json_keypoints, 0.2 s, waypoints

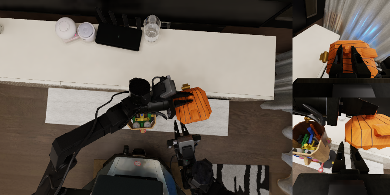R 335 -143 259, 90 25 -35, 27 -96 1, 11. L 422 -170 287, 21 -97 -14, -90 -24 35, 18. Camera 384 -34 870, 5 1 -100, 8 -100 -1
{"right": {"points": [226.6, -173.2, 300.7, 330.8, -128.0, 259.0, 339.4, -158.1, 259.4]}, "left": {"points": [397.0, -53.7, 303.0, 404.8, -174.6, 293.5, 439.1, -165.4, 280.1]}}

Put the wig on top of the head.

{"right": {"points": [220.8, -174.8, 303.0, 325.0, -129.9, 261.0, 333.4, -159.6, 261.5]}, "left": {"points": [398.3, -52.3, 306.6, 415.3, -170.9, 295.2, 433.4, -166.0, 288.3]}}
